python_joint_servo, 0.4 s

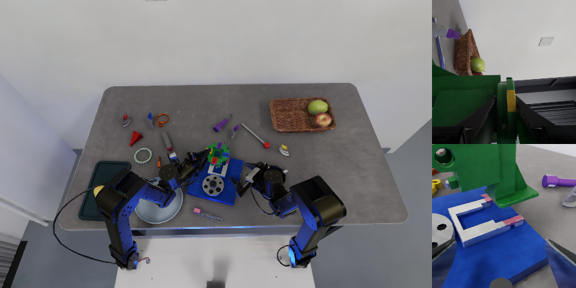R joints 21 97 17 61 -21 -9, 322 -109 67, 67 67 -33, 71 -71 1, 84. L joints -33 108 33 79 14 -88, 361 11 167, 68 -73 5, -5 3 100, 16. Camera -121 -34 986, 53 2 -85, -1 -100 -3
right.servo_j([0.365, 1.685, 0.297, 1.064, -0.374, -0.165])
right.gripper.move(0.084)
left.servo_j([-0.582, 1.877, 0.584, 1.378, 0.237, -1.544])
left.gripper.move(0.016)

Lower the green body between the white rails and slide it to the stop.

right.gripper.move(0.085)
left.servo_j([-0.590, 1.906, 0.582, 1.373, 0.186, -1.549])
left.gripper.move(0.000)
